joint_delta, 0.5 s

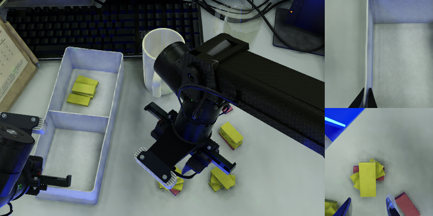R joints 36 112 87 -66 -14 -102, 268 -61 67, -19 17 -97, 67 74 0, 34. L joints -32 66 33 -21 -16 -19, 260 189 60, 56 -8 -83, -14 -99 0, 2. Camera -5 -5 711, 51 -4 -86, -1 -100 4

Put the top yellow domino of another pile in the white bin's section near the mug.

R501506502489500499501 L500500500500500500498
